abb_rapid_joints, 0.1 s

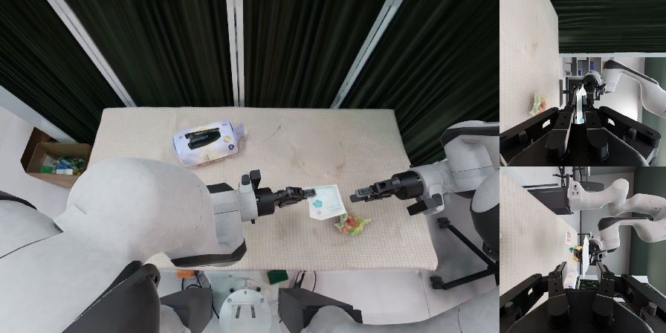R joints -26 29 -14 -121 45 71 62, 360 -313 173, -19 97 -13, -1 13 99, 47. L joints -27 16 -5 -148 -130 106 33, 364 -172 169, 19 -98 -8, 2 -8 100, 7. Camera 170 -2 831, 39 -1 -92, 1 -100 1
T_ROB_R: MoveAbsJ [-25.8,29.4,-13.9,-121.0,44.8,70.5,61.6], vmax, fine, tool0;
T_ROB_R: g_MoveTo 46.8;
T_ROB_L: MoveAbsJ [-26.8,16.0,-4.5,-148.1,-130.2,105.9,33.5], vmax, fine, tool0;
T_ROB_L: g_MoveTo 7.4;

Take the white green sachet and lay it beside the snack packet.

T_ROB_R: MoveAbsJ [-29.4,35.9,-13.0,-111.9,44.8,60.6,61.6], vmax, fine, tool0;
T_ROB_R: g_MoveTo 46.4;
T_ROB_L: MoveAbsJ [-27.1,18.0,-6.0,-145.7,-133.1,103.2,34.4], vmax, fine, tool0;
T_ROB_L: g_MoveTo 0.1;
